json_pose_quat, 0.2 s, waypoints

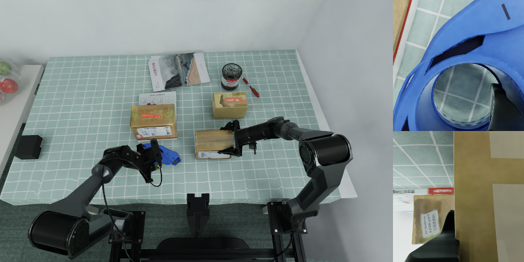R 270 -74 81, 5 82 -56, -100 6 0, 79. L 196 188 55, 16 -34 -93, -96 -28 -6, 20. Camera -92 46 891, 46 -3 -89, -5 -100 1
{"right": {"position": [0.270, -0.074, 0.081], "rotation": [0.341, -0.607, 0.643, 0.319], "gripper": 0.079}, "left": {"position": [0.196, 0.188, 0.055], "rotation": [0.087, 0.781, -0.595, 0.169], "gripper": 0.020}}

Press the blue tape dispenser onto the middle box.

{"right": {"position": [0.270, -0.074, 0.083], "rotation": [0.343, -0.604, 0.644, 0.318], "gripper": 0.057}, "left": {"position": [0.208, 0.186, 0.051], "rotation": [0.078, 0.781, -0.588, 0.194], "gripper": 0.006}}
